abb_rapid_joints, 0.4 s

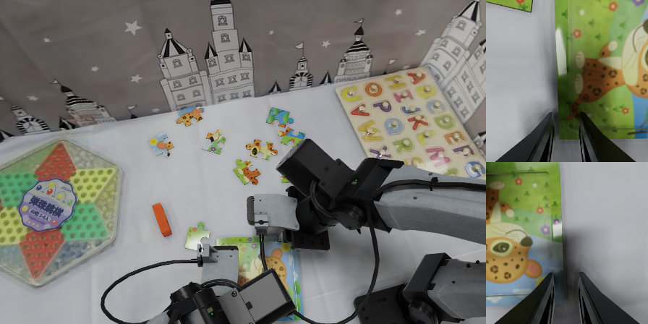R joints 37 76 31 -27 -15 -38, 171 -49 22, 9 38 -92, 97 -22 1, 26. L joints -75 62 26 -47 -12 -62, 75 87 19, 23 -5 -97, -22 -98 0, 26. Camera 7 67 684, 43 -11 -90, -25 -97 0
T_ROB_R: MoveAbsJ [36.6,75.7,31.0,-27.2,-14.7,-38.2], vmax, fine, tool0;
T_ROB_R: g_MoveTo 25.9;
T_ROB_L: MoveAbsJ [-75.2,62.2,25.7,-46.8,-12.5,-61.8], vmax, fine, tool0;
T_ROB_L: g_MoveTo 26.2;

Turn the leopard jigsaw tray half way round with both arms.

T_ROB_R: MoveAbsJ [37.1,75.8,29.8,-26.9,-14.3,-37.7], vmax, fine, tool0;
T_ROB_R: g_MoveTo 25.1;
T_ROB_L: MoveAbsJ [-75.0,62.9,25.4,-46.8,-12.5,-62.0], vmax, fine, tool0;
T_ROB_L: g_MoveTo 25.4;
